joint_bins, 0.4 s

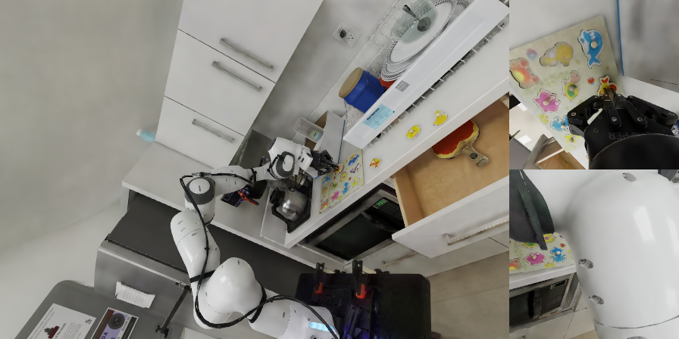R joints 33 47 -26 -102 36 150 85, 679 105 31, 15 4 -99, 97 -19 14, 11. Camera -26 -774 567, 49 86 -16, 31 -34 -89

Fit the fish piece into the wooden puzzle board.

127 129 129 129 128 128 128 0
